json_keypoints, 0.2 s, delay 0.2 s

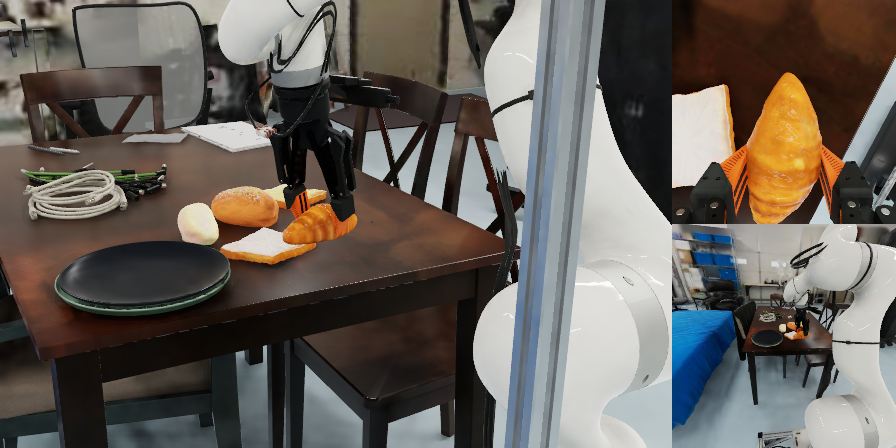R 635 -38 77, 8 -19 -98, -91 -42 0, 63. Camera -499 533 508, 84 -44 -32, -46 -89 0
{"arm": {"points": [624.7, -15.9, 194.9, 672.5, -20.6, 77.3, 597.4, -55.8, 77.5]}}

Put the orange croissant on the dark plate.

{"arm": {"points": [642.1, 50.0, 195.6, 672.7, 39.8, 78.1, 636.3, 17.9, 78.2]}}
